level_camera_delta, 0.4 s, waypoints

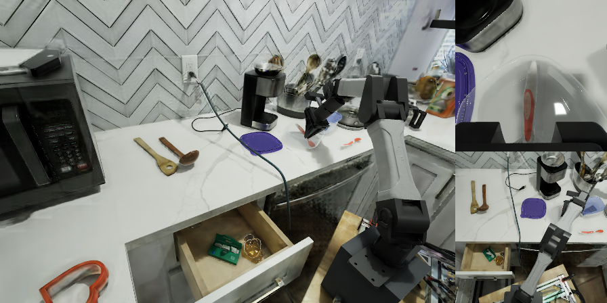R 375 440 851, -38 84 39, 90 22 38, 16. Camera 474, 3 53 85, 100 -5 0

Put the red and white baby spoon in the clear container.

R507402507521507498501
